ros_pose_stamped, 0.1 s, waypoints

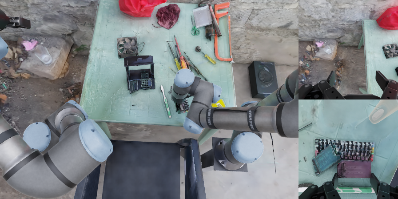R 243 -161 31, -1 -1 -100, -95 -32 1, 70. L 375 490 444, 51 1 -86, 2 -100 -1, 87. Camera -161 -26 1108, 37 1 -93, 5 -100 1
right_pose: {position: {x: 0.2432, y: -0.1605, z: 0.0310}, orientation: {x: 0.813, y: -0.583, z: 0.000, w: 0.006}}
right_gripper: {position: 0.0696}
left_pose: {position: {x: 0.3752, y: 0.4899, z: 0.4436}, orientation: {x: -0.964, y: -0.007, z: -0.265, w: 0.005}}
left_gripper: {position: 0.0873}

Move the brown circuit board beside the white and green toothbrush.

right_pose: {position: {x: 0.2431, y: -0.1588, z: 0.0421}, orientation: {x: 0.815, y: -0.580, z: 0.001, w: 0.002}}
right_gripper: {position: 0.0592}
